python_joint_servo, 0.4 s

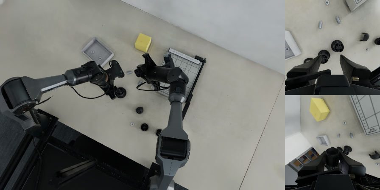R joints 18 115 -88 49 59 27, 391 -27 153, 4 68 -73, -53 -61 -59, 37. L joints -36 104 -65 -6 47 7, 288 80 79, 7 -14 -99, -61 -79 7, 53. Camera 130 -156 1101, 17 8 -98, 43 -90 0
right.servo_j([0.315, 2.001, -1.534, 0.864, 1.030, 0.471])
right.gripper.move(0.037)
left.servo_j([-0.620, 1.822, -1.131, -0.105, 0.814, 0.117])
left.gripper.move(0.053)

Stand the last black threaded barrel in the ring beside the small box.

right.gripper.move(0.023)
left.servo_j([-0.691, 1.785, -1.032, -0.312, 0.521, 0.085])
left.gripper.move(0.054)
